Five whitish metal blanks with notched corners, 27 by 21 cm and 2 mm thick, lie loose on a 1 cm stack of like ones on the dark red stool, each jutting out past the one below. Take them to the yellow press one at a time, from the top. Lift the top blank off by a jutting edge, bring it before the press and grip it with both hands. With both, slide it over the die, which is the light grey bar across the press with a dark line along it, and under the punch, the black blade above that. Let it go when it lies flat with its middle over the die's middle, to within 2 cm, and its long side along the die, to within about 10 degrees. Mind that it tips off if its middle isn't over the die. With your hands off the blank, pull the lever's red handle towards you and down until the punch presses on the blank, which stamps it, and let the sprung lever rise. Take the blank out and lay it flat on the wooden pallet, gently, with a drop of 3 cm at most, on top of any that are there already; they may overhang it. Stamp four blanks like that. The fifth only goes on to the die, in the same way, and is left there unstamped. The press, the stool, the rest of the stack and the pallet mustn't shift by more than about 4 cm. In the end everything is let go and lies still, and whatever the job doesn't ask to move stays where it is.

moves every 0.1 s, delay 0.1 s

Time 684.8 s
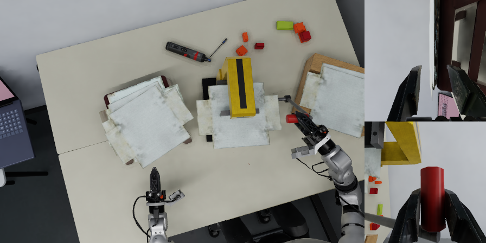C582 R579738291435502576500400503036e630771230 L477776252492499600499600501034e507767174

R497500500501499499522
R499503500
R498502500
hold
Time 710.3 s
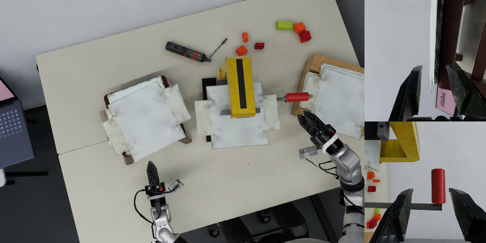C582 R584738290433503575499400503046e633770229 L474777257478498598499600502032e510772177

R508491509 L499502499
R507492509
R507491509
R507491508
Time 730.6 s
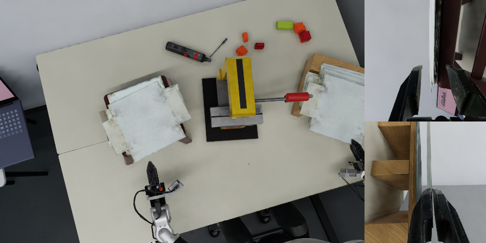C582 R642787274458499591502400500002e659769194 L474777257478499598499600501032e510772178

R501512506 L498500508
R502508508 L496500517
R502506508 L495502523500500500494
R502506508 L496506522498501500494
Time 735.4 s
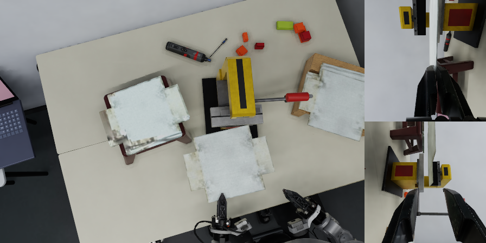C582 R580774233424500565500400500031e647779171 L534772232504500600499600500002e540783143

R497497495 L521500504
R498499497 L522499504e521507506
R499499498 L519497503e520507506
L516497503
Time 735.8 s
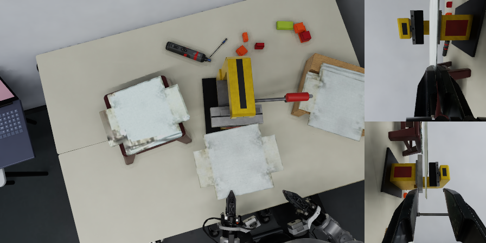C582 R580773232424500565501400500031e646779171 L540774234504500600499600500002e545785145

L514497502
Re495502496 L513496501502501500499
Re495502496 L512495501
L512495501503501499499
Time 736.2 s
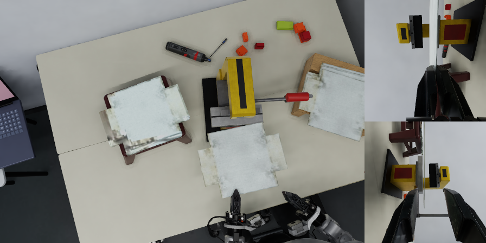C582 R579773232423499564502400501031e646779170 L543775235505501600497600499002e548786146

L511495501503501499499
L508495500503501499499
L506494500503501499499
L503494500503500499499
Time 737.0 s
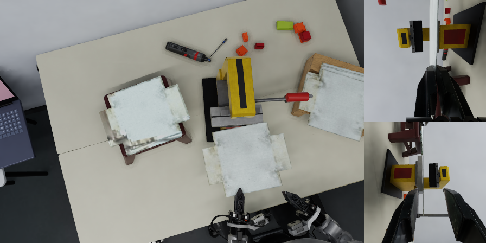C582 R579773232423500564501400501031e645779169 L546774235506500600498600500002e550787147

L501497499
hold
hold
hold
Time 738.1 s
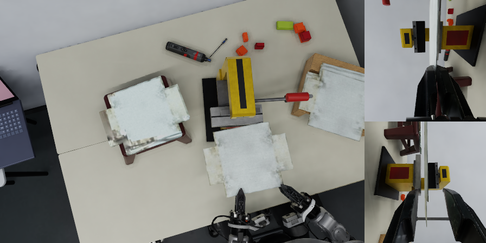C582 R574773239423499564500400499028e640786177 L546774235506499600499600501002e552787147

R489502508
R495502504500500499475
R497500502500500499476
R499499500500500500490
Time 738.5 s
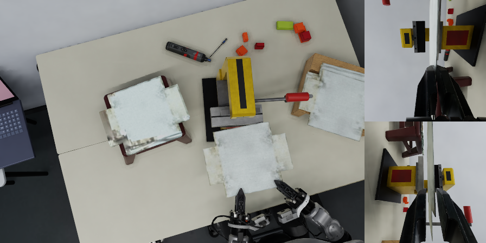C582 R572774241423500564501400501002e638788180 L546774235506499600498600501002e552787147

hold
hold
hold
R496499510501501500499 L498499511
R494499521501502500499 L495499523500502500499
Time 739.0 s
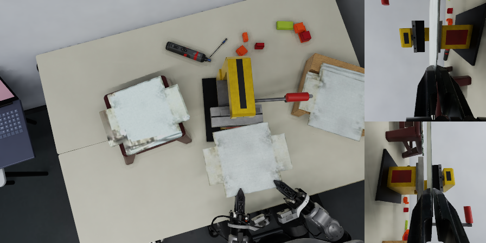C582 R572773242423500564501400501002e636789183 L546773236506498600498600502002e550788150

R491501531500503500499 L491501534499504500499
R490504533498503499499 L490504537498505499499
R490506532498503499499 L490506536498504500499
R490506533498503499499 L489506536498504500499
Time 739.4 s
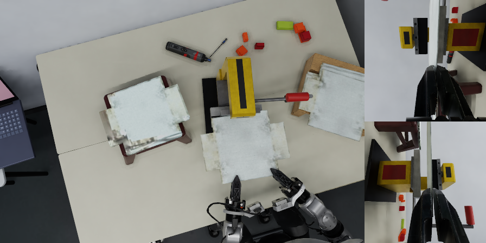C582 R568772253427498568501400499002e631791192 L542772249510497599499600503002e544792162

R489506535498503499499 L489505538498504500499
R489505535498503499499 L489504539498504500499
R490505536499504499499 L489504539498504500499
R490504536499504499499 L489503540499505501499
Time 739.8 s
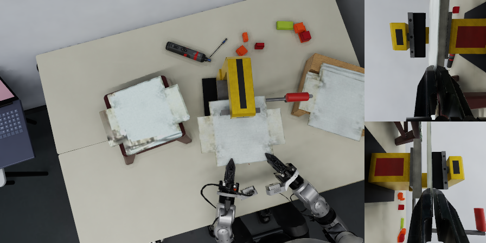C582 R565773265430500571500400500002e626792201 L539774262514498599501600502002e537792174

R492503525 L492501527499504501499
R494505518 L494504520499503501499
R495507515500501500499 L496505516500503502499
R496505513 L497503514501503502499
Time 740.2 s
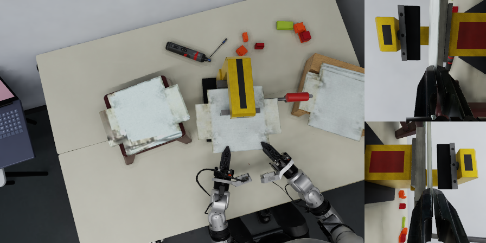C582 R563776273432502573499400502002e623791206 L536776270517500599501600500002e533790182

R497504508 L498503509501502502499
R498502504 L499501504
R498502502 L499500503
R499501502500500500524 L499500502500501503523
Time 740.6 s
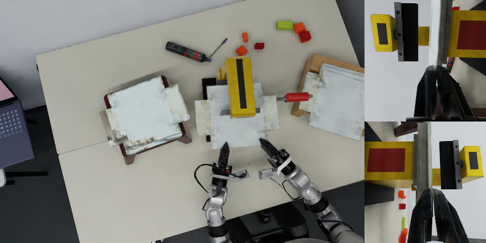C582 R563777274432500574501400500002e622790207 L536777272518498598502600502002e532789184

R499500502500500500524 L499500502499500503523
R499499501500499501516 L497502502498499503516
R499496501 L492504502497498503500
R499495501 L494504501498499503500
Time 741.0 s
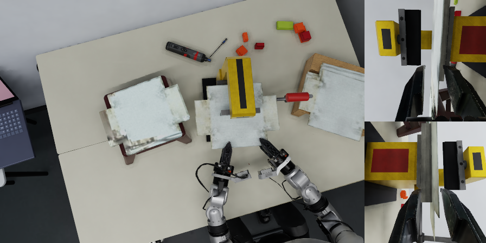C582 R562778274432501573499400501024e622790207 L538776272520496598501600504024e532789184

R501496502 L495504501498499502500
R501496502 L496503501
R508497493501500501520 L495501489499499501520
R516498484500500500520 L494500477500500500520
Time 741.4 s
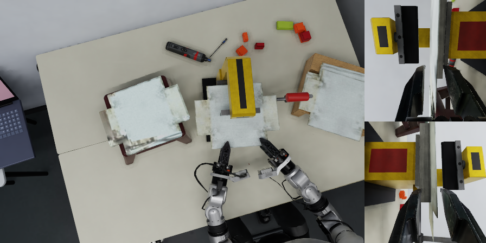C582 R563778274432500574500400501032e623791206 L536778272519499598499600501032e532789183

R513497484500500500511 L496498480501500500511
R512496485501500500520 L498495481502501499520
R512498486500500500519 L498496482501501499519
R514500485500500500511 L497498479500501499511
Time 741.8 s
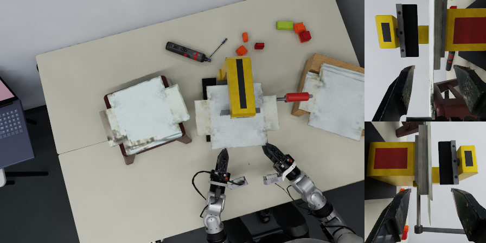C582 R568777269432501574500400501061e626791202 L534778264518499598499600501061e532790177

R509498490 L499496487
R507499491500499501520 L499497489501501499520
R507499492500499500519 L499499489501501499520
R508500491500500500511 L499500488500500499511
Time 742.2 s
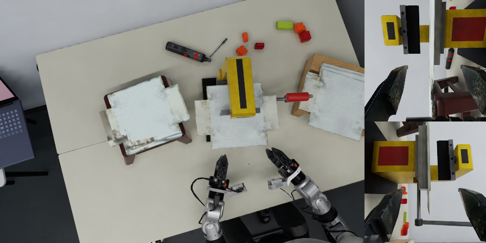C582 R571777265432500573501400501080e629792198 L533777260519499598499600501080e531790173

R507500492 L499498489
R506501492 L499498490
R507500493 L499499490
R507500493 L499500490
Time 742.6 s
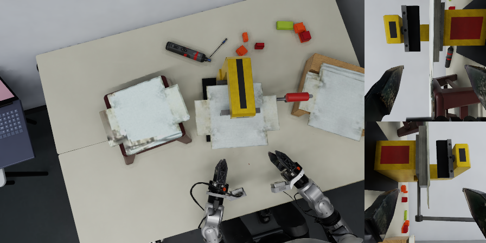C582 R573777263432500574501400500081e631791196 L533777257518499598499600501081e532790170

R505500495 L500500493
R502501496 L500500496
R501501498 L500500498
R501502498 L500500498
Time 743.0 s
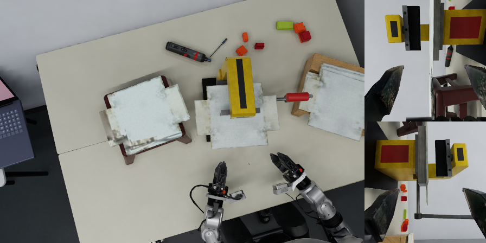C582 R574776262432499574501400500081e632791194 L532777256518499598499600502081e532790169

R501502498
R500502498
R500502499
hold
hold
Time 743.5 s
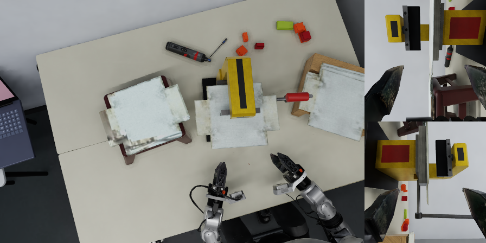C582 R574777262432500574501400500081e632791194 L532777256519499598500600501081e532790169

hold
hold
hold
hold
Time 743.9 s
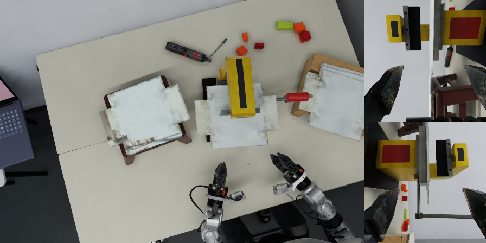C582 R574777262432500574501400500081e632791194 L532777255519499598500600502081e532790168

hold
hold
hold
hold
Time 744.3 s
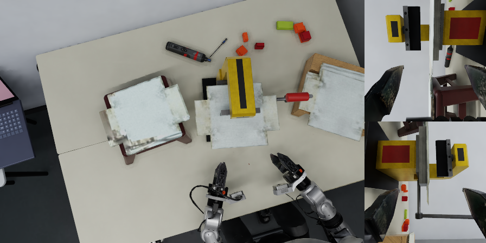C582 R574777262432500574501400500081e632791194 L532777255519499598500600502081e532790168

hold
hold
hold
hold
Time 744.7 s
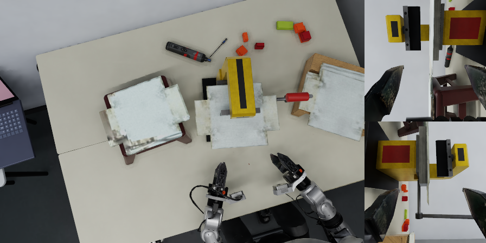C582 R574777262432500574501400500081e632791194 L532777255519499598500600502081e532790168

done
